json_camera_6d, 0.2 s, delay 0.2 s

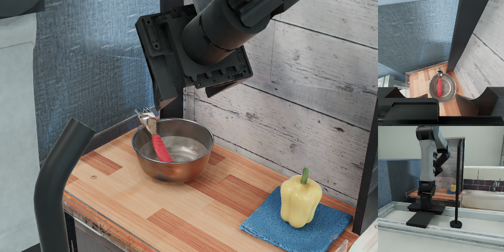R -4 -37 744, -40 22 89, 86 -24 44, 74. Camera 487, 0 -86 -51
{"arm": {"position": [-0.004, -0.037, 0.744], "rotation": [-0.314, -0.945, 0.089, 0.863, -0.244, 0.443], "gripper": 0.074}}

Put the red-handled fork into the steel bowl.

{"done": true}
